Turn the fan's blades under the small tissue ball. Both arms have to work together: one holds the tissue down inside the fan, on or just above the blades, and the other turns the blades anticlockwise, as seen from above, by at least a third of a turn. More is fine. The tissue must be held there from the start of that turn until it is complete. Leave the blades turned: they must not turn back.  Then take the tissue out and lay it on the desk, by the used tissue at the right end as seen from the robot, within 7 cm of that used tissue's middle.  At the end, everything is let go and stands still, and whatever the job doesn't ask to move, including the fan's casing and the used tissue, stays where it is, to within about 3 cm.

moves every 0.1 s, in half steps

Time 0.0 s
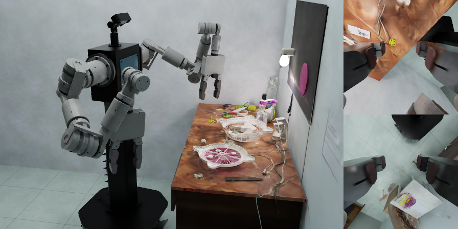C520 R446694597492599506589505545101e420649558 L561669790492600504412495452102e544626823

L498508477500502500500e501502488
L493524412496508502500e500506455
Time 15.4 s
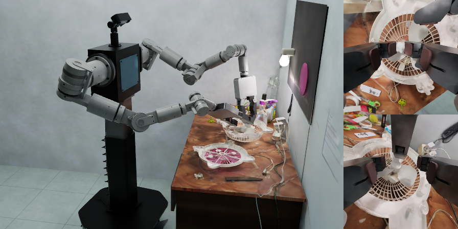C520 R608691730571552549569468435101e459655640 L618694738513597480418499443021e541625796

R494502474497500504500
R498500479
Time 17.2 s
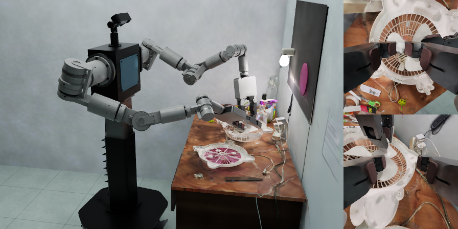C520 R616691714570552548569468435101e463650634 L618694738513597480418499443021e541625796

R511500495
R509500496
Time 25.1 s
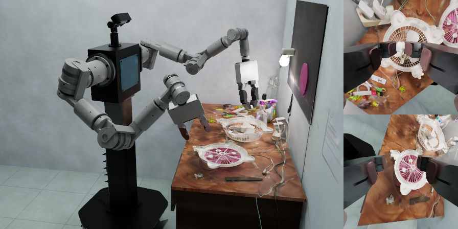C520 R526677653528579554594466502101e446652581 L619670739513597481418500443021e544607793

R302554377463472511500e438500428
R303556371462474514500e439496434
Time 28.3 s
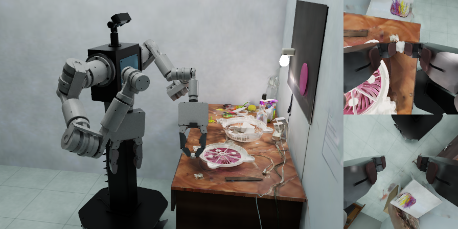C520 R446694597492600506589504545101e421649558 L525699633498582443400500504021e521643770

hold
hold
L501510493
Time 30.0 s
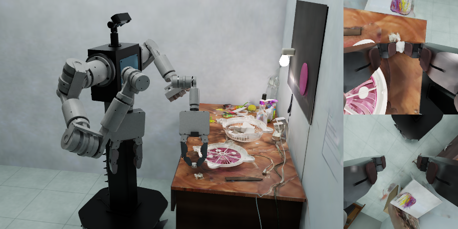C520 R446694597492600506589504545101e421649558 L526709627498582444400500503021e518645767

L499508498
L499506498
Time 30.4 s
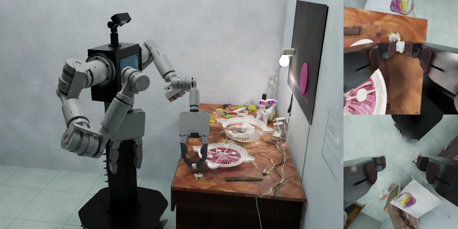C520 R446694597492600506589504545101e421649558 L526711627498582444400500503021e517645766

L500506500
L500504500
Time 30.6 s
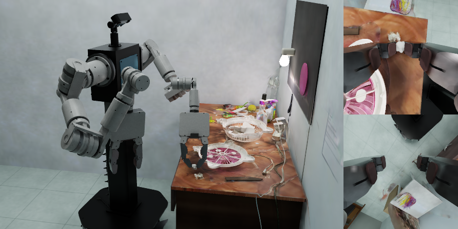C520 R446694597492600506589504545101e421649558 L526711627498582444400500503021e517645766

L500504500
L500506500
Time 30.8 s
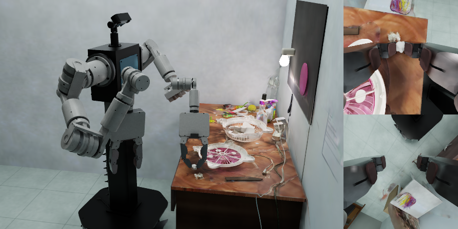C520 R446694597492600506589504545101e421649558 L526711627498582443400500504021e517645766

L501506497
L501506497
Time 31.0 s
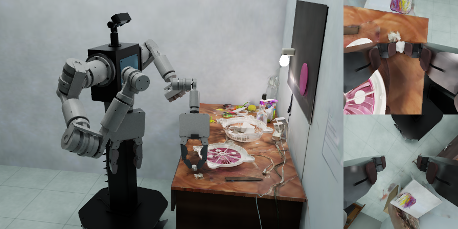C520 R446694597492600506589504545101e421649558 L526712626498583444400500503021e517645766

L500504500e492508497
L500504500e490510498
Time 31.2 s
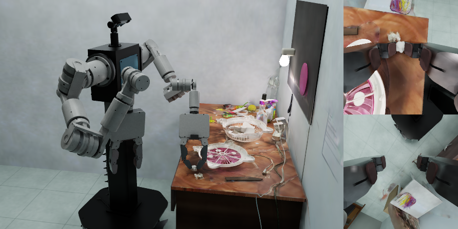C520 R446694597492600506589504545101e421649558 L526712626498582443400500504021e516646766

L499504498
L499504498
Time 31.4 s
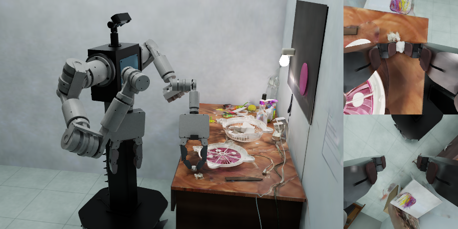C520 R446694597492600506589504545101e421649558 L526713626498582443400500504021e516646766

hold
hold
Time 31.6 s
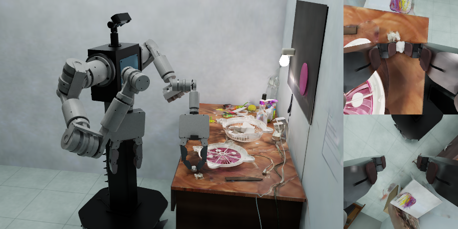C520 R446694597492600506589504545101e421649558 L526713626498582443400500504021e515647766

hold
hold
L500498500500500500527
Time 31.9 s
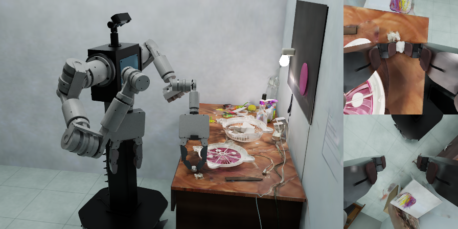C520 R446694597492600506589504545101e421649558 L526713626498582443400500504031e515647766

L500496500500500500527
L500494500500500500506
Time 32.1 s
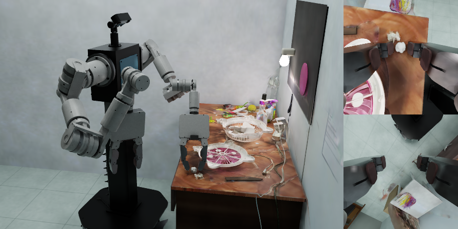C520 R446694597492600506589504545101e421649558 L526713626498582443400500504047e515647766

L500494500
L500484500
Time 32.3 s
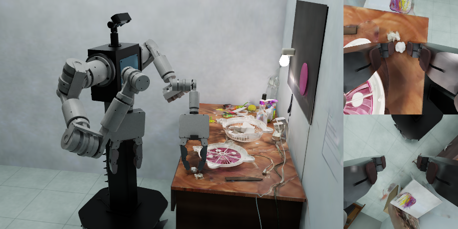C520 R446694597492600506589504545101e421649558 L526713626498583444400500504046e515646766

L500474500
L502470499
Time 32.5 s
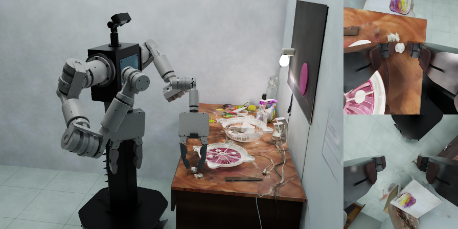C520 R446694597492600506589504545101e421649558 L526710626497583444400500504046e516645765

L502482499
L500482500
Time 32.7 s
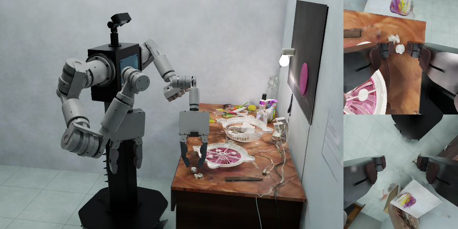C520 R446694597492600506589504545101e421649558 L526708626498583444400500504046e516644765

L500474500
L501470497
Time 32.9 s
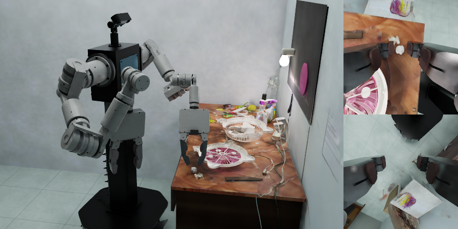C520 R446694597492600506589504545101e421649558 L526705626497583444400500504046e517643764

L500472500
L500472500
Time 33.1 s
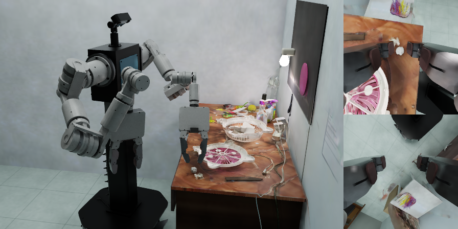C520 R446694597492600506589504545101e421649558 L526702626497583444400500504046e517642764

L502478499e515480504
L501478497e517478503
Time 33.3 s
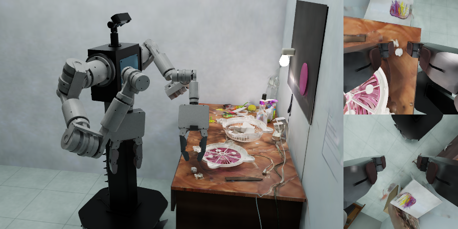C520 R446694597492600506589504545101e421649558 L525699626497582443400499504046e518639764

L503476501
L501472502
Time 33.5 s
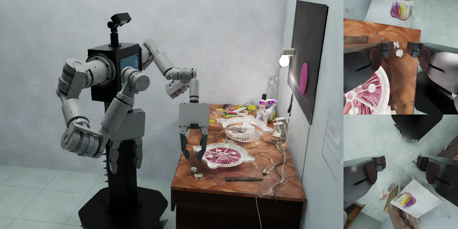C520 R446694597492600506589504545101e421649558 L525697626497582443400500504046e519638763

L500482500
L502492499
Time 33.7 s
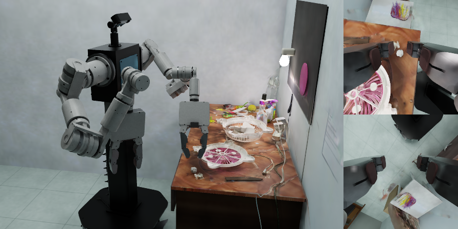C520 R446694597492600506589504545101e421649558 L526696626498582443400500504046e520637763

hold
hold
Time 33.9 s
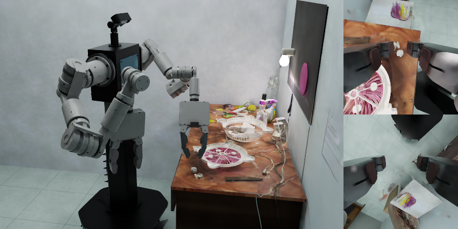C520 R446694597492600506589504545101e421649558 L526696626498582443400500504046e520637763

hold
hold
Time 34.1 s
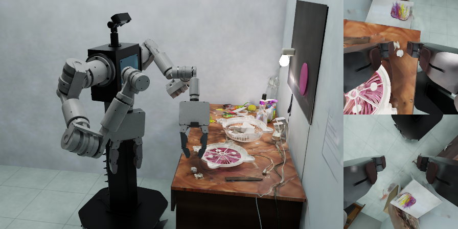C520 R446694597492600506589504545101e421649558 L526696626498582443400500504046e520637763

hold
hold
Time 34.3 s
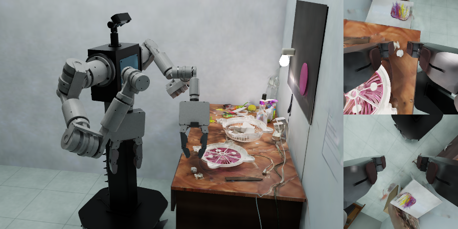C520 R446694597492600506589504545101e421649558 L526696626497582443400500504046e520637763

hold
hold
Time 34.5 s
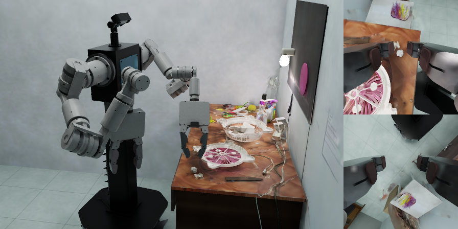C520 R446694597492600506589504545101e421649558 L526696626497582443400500504046e520637763

hold
hold
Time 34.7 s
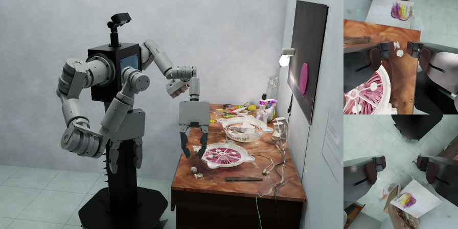C520 R446694597492600506589504545101e421649558 L526696626497582443400500504046e520637763

hold
hold
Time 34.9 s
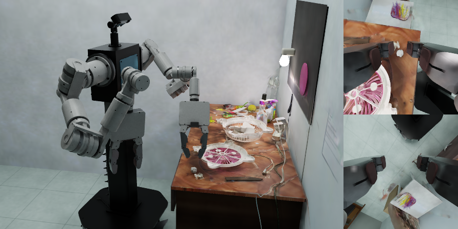C520 R446694597492600506589504545101e421649558 L526696626498582443400500504046e520637763

done
